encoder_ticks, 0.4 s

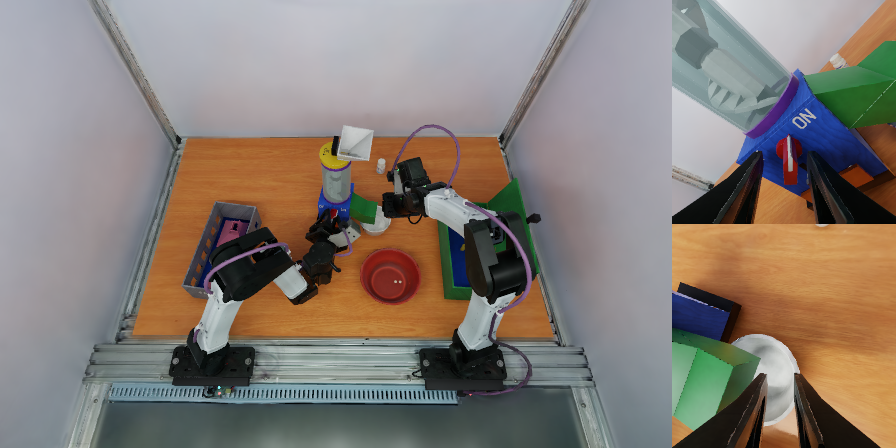R joints 18 105 69 -24 -9 12, 413 -146 82, 42 30 -86, 19 -95 -24, 19. L joints -53 122 41 77 -45 44, 366 16 109, 99 -14 -6, -14 -67 -73, 35. Camera -160 -12 966, 51 2 -86, 1 -100 -1
2250,3242,2829,1780,1946,2188,19,1444,3436,2516,2924,1540,2553,35

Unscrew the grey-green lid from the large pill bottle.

2250,3242,2829,1780,1946,2188,20,1382,3382,2431,2950,1480,2541,36
